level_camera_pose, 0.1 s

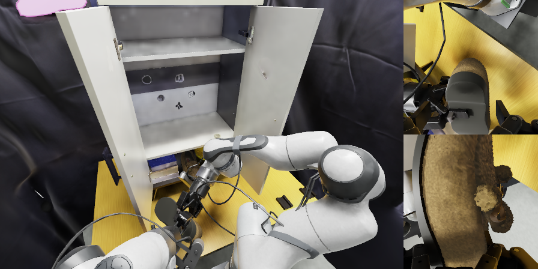R -77 686 352, -50 37 -78, 45 88 13, 64. L -63 614 280, 20 79 57, -50 59 -63, 88. Camera 940, 0 60 80, 100 0 0
R481671338450537422545588513064 L484653320520579557450559437088

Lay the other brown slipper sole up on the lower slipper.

R481671338450537422545588513025 L484654320520580557449558436088
